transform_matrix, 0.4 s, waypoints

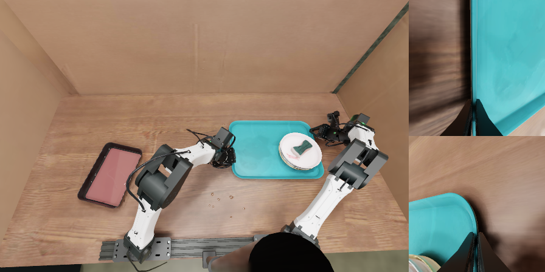R 486 -517 22, 58 41 -71, -4 -85 -53, 6. L 332 -102 20, 9 -53 -84, -1 -85 53, 5. Camera -1 37 847, 50 -2 -87, -3 -100 1
right matrix: 0.817 -0.039 0.575 0.486 -0.332 -0.848 0.413 -0.517 0.472 -0.529 -0.706 0.022; gripper: 0.006
left matrix: 0.996 -0.010 0.088 0.332 0.038 -0.848 -0.529 -0.102 0.080 0.530 -0.844 0.020; gripper: 0.005

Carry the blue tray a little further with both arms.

right matrix: 0.814 -0.069 0.576 0.482 -0.354 -0.846 0.399 -0.523 0.460 -0.529 -0.713 0.022; gripper: 0.024
left matrix: 0.990 -0.035 0.135 0.342 0.041 -0.852 -0.522 -0.110 0.134 0.522 -0.842 0.026; gripper: 0.024
